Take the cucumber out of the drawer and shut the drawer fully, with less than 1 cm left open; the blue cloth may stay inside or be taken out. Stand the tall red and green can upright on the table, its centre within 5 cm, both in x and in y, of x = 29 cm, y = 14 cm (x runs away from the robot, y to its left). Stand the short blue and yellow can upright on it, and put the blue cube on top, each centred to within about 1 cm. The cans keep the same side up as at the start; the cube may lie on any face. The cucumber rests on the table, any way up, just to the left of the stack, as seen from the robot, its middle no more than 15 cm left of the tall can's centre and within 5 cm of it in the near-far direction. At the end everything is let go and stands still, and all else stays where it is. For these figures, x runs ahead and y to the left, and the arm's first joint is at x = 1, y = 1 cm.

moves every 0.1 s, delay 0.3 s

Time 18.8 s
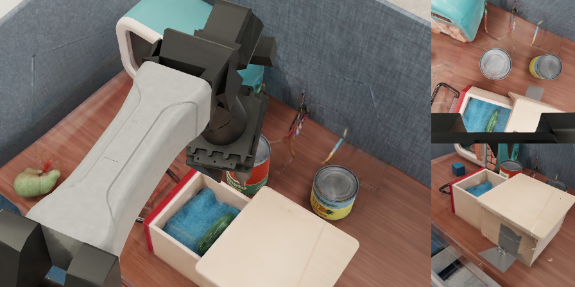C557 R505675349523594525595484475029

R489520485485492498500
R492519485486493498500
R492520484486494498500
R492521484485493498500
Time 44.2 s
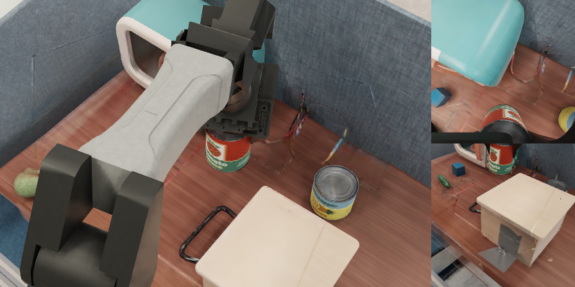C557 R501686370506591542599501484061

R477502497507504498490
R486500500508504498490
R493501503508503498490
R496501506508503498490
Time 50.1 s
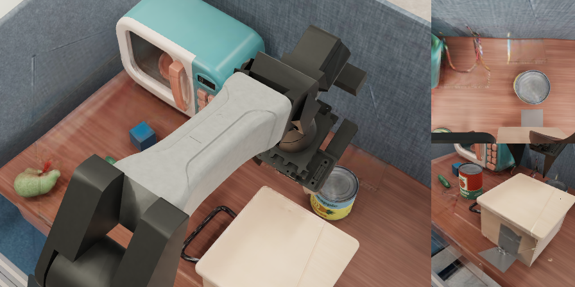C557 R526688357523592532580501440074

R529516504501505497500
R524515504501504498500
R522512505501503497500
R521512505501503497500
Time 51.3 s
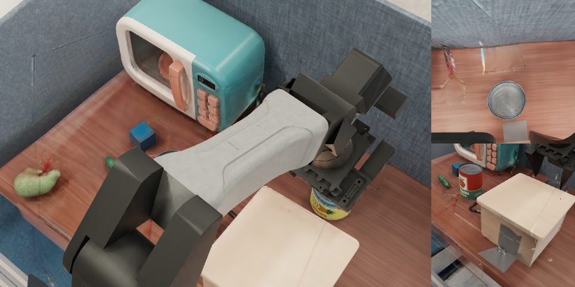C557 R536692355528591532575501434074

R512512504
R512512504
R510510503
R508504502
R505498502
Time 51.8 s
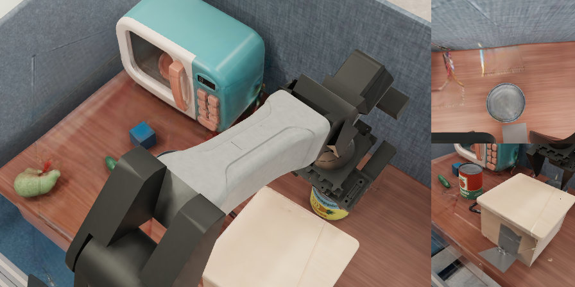C557 R537694356528591532574501433074

R503497502
R502497501
R501497501
R501498501
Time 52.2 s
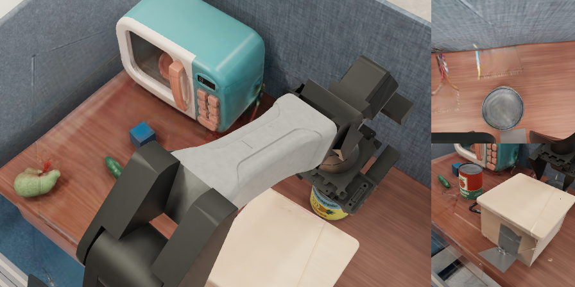C557 R539695356528590532574501433074

R501498501
R500498500
hold
hold
hold
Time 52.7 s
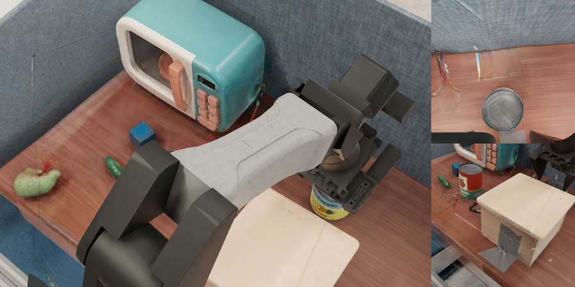C557 R539695357529590532574501433074

R502506502
R505513505
R508520508
R510523510
R508518509
R508513509
R508509509
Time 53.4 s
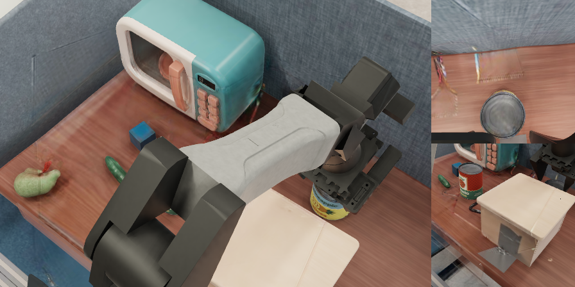C557 R540700358528591531574501433074

R509509509
R507510507
R505508505
R504508504
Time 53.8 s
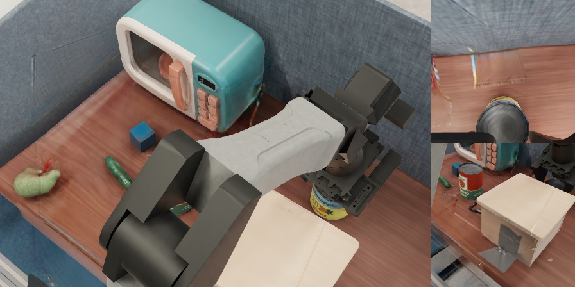C557 R542703360528591532574501433074

R505508505
R505509506
R505509505
R503506503
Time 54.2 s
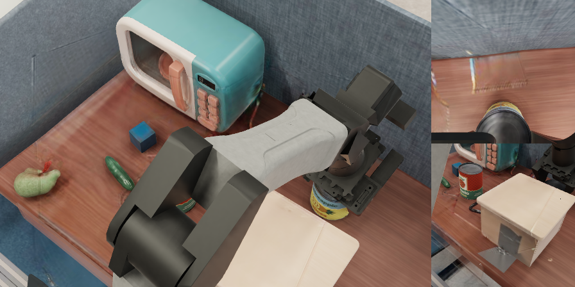C557 R543705361528590532574501433074

R502504502
R502502502
R502502502
R501503501
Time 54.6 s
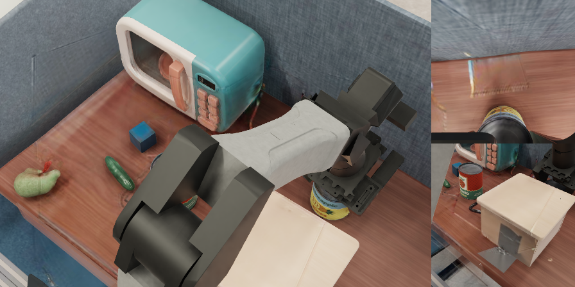C557 R544707361528590532574501433074

R501502501
R501502501
R500502500
hold
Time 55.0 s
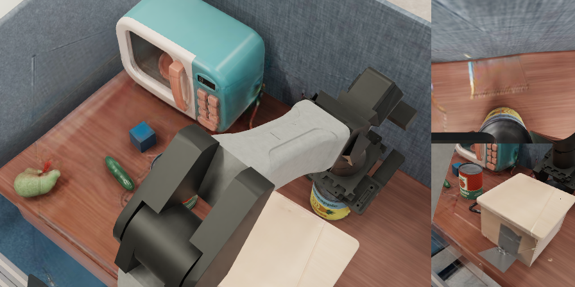C557 R544707362529590532574501433074

hold
hold
hold
R500500500500500500474
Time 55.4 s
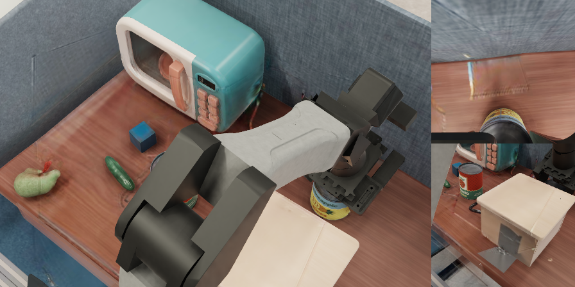C557 R544707362529590532574501433074

R500500500500500500474
R500500500500500500486
R500500500500500500488
R500500499500500500488
R500500500500500500488
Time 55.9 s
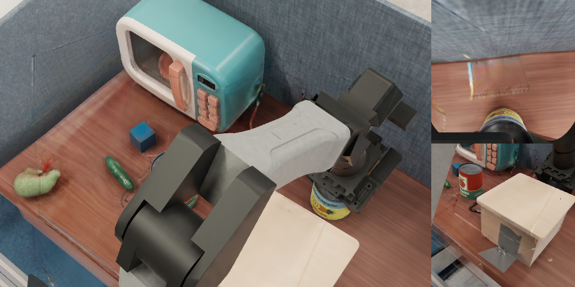C557 R544707362529590532574500433061

R499487500
R498474500
R496461499
R493453497
R488449493
R485445492
R480442491
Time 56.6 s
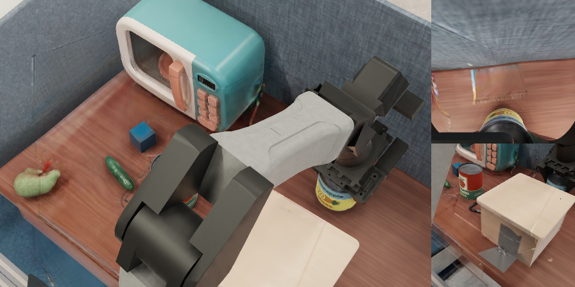C557 R546701364530589534574500433061

R478440491
R470443492498499501490
R463447494498498502490
R453460496497494502490
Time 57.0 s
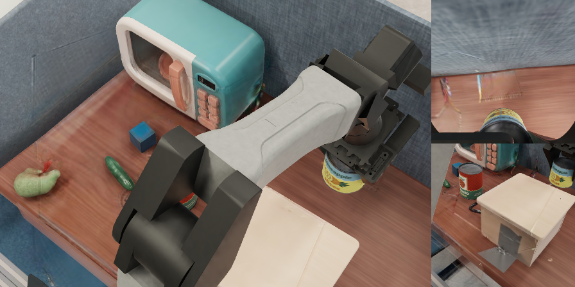C557 R546688365530589534574500433061

R448470498497490502490
R445481497497489502490
R445488497497489501490
R445495493497488501490
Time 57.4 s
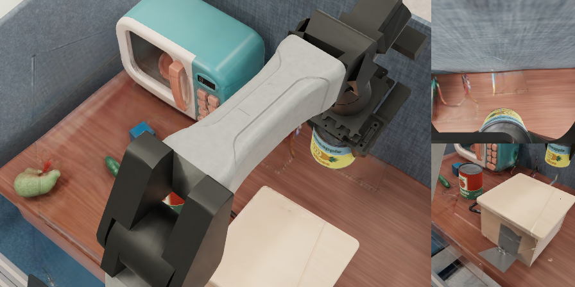C557 R537677368528589536579501438061

R446498493497488501490
R448498493498488501490
R450496494500488500490
R451496494501488499490
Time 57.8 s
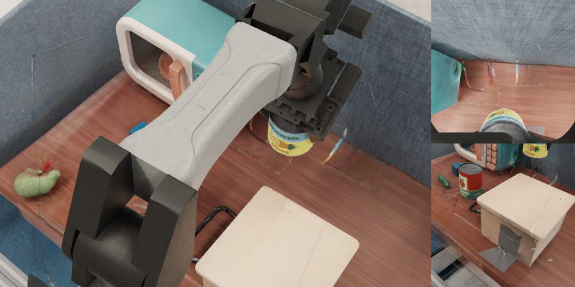C557 R522676369522590537586500449061

R451496494502487499490
R452496494503487499490
R453498493503487499490
R456499491503487499490
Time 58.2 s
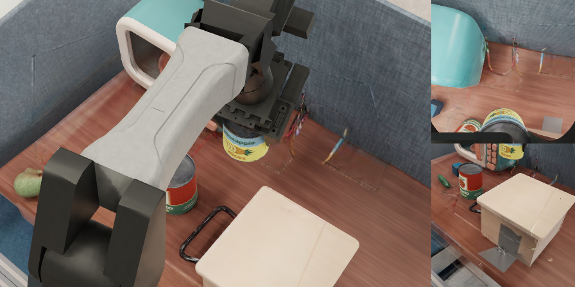C557 R507677369516591537592500461061

R460499490503488499490
R468498491503491499490
R477502493503493499490
R483506494503495499490
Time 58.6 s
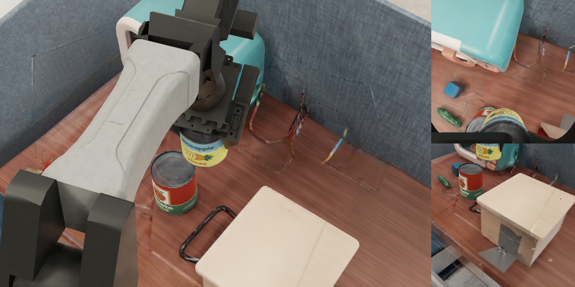C557 R493679367511591539596500473061

R486508494502496499490
R487507495502497500490
R488503496503497500490
R491499497504498499490
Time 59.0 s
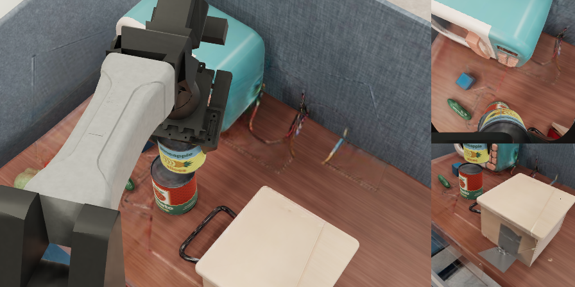C557 R488682366509591540598500479061

R493500496503499499490
R493500496503499500490
R494503495
R494504494
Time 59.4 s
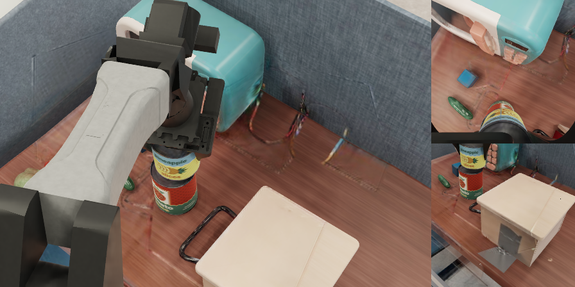C557 R486684366508591540598500481061

R494501494
R495497495
R495495496
R494495495
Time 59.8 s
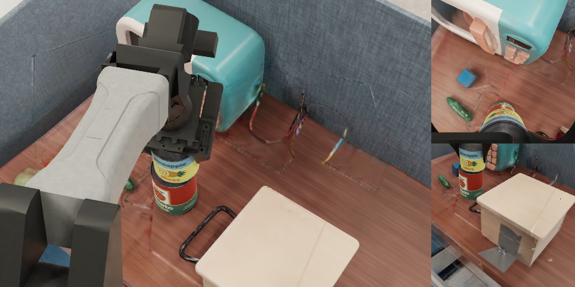C557 R486687366508591540598500481061

R494495495
R494496494
R495496495
R497498497
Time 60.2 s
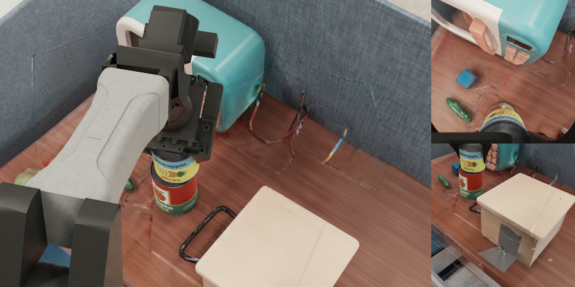C557 R486687366508591541598500481061

R498500499
R499501499
hold
hold
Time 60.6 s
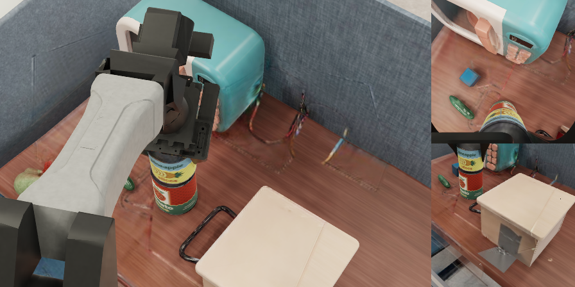C557 R485685365508590543598500482061

hold
R500501500500501500514
R500501500500501500514
R500501500500500500512
hold
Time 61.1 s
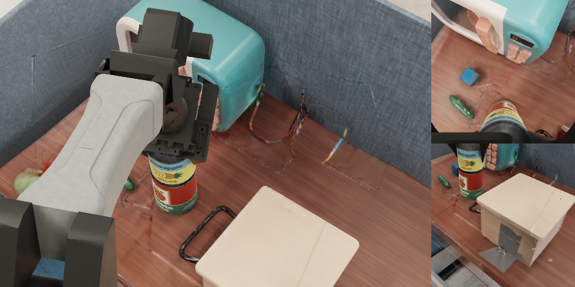C557 R485686365508590542598500482062

hold
hold
hold
R500487500
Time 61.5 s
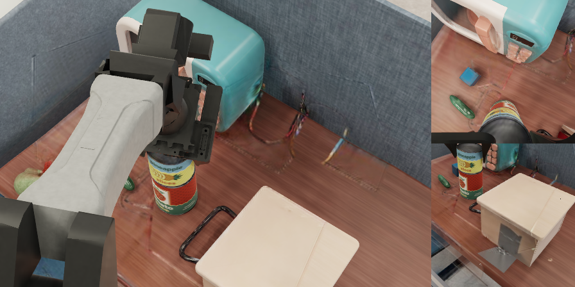C557 R485686365508590542598500481074

R500475500
R500461500
R500450500
R492453499499502500476
R484461496496505500476
R473482496494511500488
R468499499493516500509
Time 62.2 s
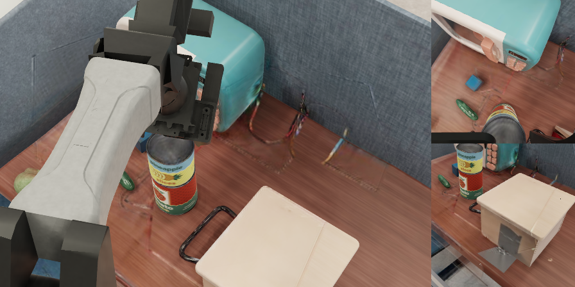C557 R485672368509588548598500481062

R470516503492521499500
R474523509493524498500
R485528518495525497500
R493528525498525496500
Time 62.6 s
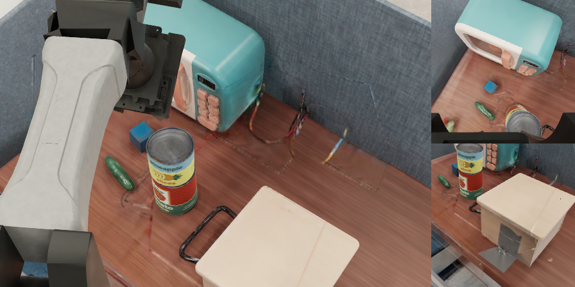C557 R473667370511587547597501475048

R503529530501525496500
R508529535503525495500
R510532534506524495500
R508532532507521495500
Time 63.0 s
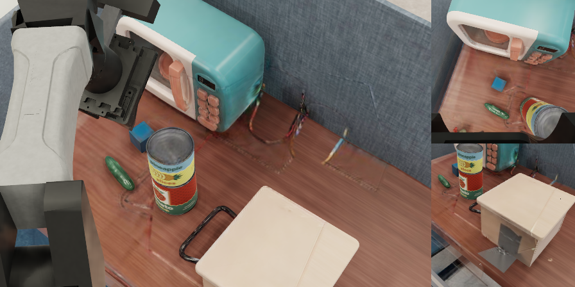C557 R466677374521590539590497456049

R506524525506516496500
R506527518504513497500
R507530513502511497500
R506532510501510497500
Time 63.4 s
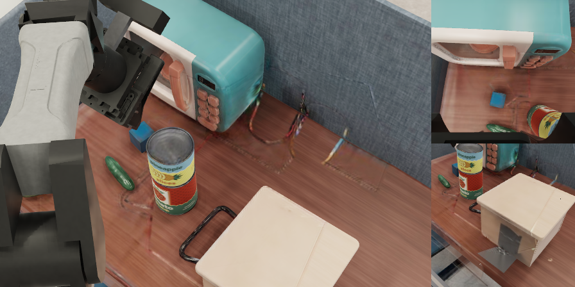C557 R467685382532587538580498439049

R505531508500509497500
R505525507499507497500
R504521506499506497500
R505520505499505497500
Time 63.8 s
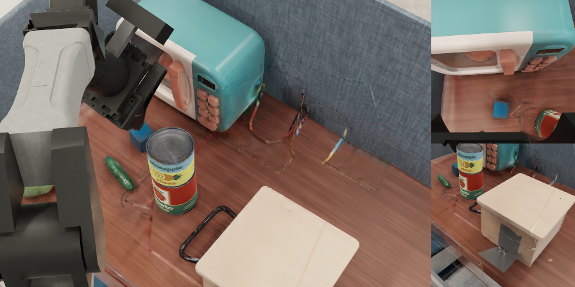C557 R468690384536585538574500433049

R505521504499505497500
R504523502498505497500
R504524502498505497500
R504523502497504497500
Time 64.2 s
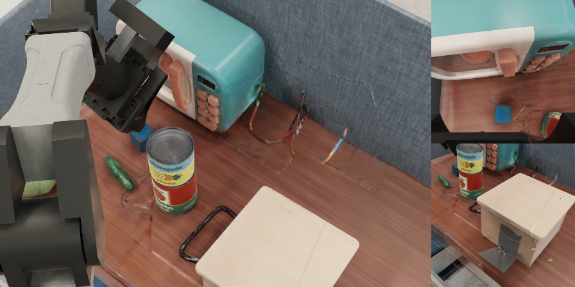C557 R468693386538584539571501430049

R504519501497503497500
R504516501497503498500
R504515500497502498500
R504514500497502498500
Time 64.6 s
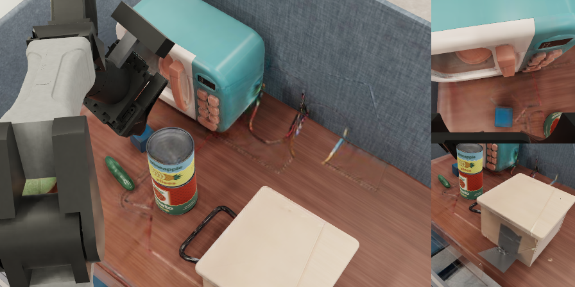C557 R468695386539584538569501428049

R504515499496501498500
R503513499496501498500
R503508499
R502501500
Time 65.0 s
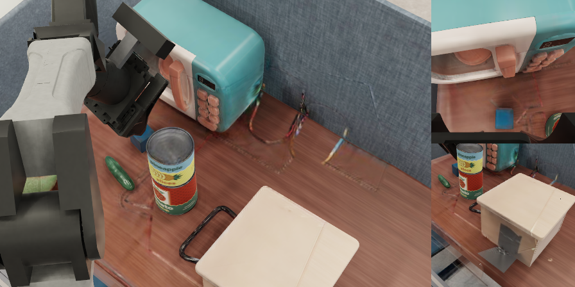C557 R469697387540584538568500427049

R501497500
R501497500
R500497500
R500497500
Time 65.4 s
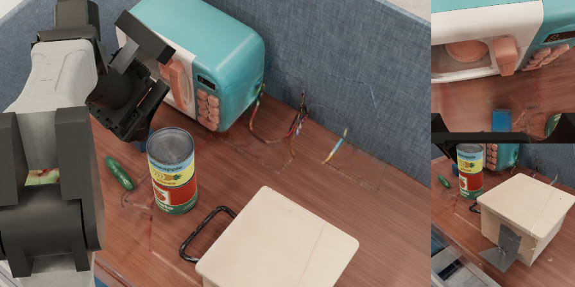C557 R469700386541584535568497427049

R500497500
R500497500
R500497500
R500497500
R500497500
R501506503501502500500
R501513506
R502516507500503500500
R502520508
R503520508
R502516510
R503513510503501500500
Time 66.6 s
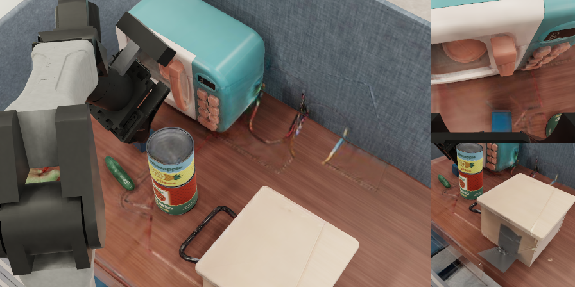C557 R469703386542584533566496425049

R504514508
R504517505
R505519502
R506518500
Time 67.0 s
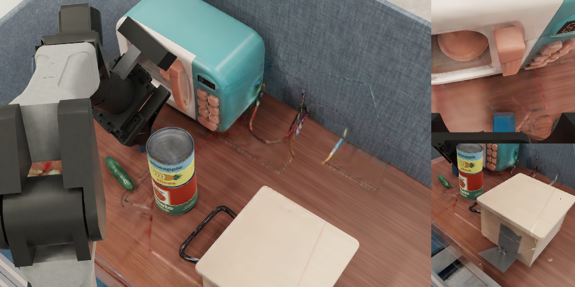C557 R469705388542584534566497425049

R506517498
R505515499
R504514499
R504513498
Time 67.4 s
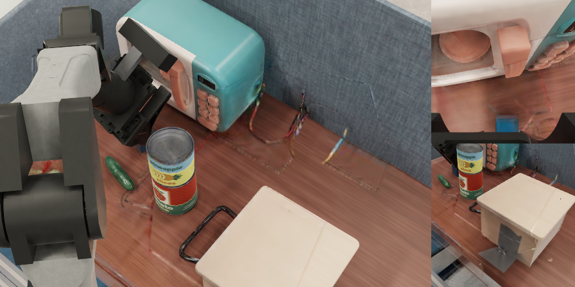C557 R470706389542584535566498425049

R504514498
R504512498
R502507499
hold
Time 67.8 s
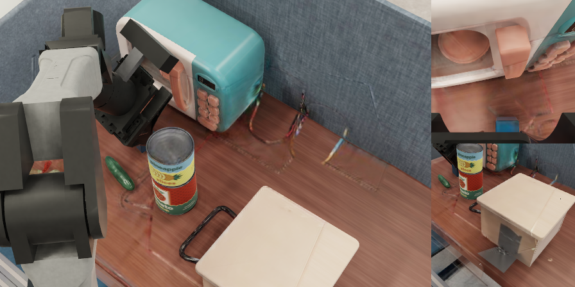C557 R470708389542584535566498425049

R500498501
R500498501
hold
hold
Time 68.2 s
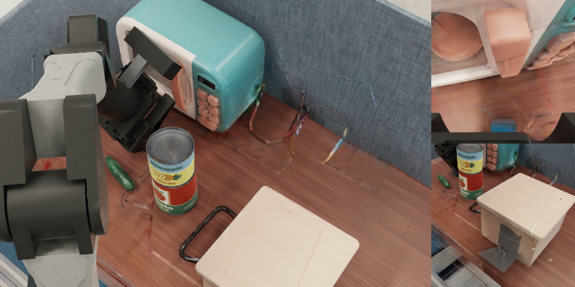C557 R471710388542584534565498424049

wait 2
R500499499500500500467
R500499499500500500467
R500499499500500500479
R500499499500500500489
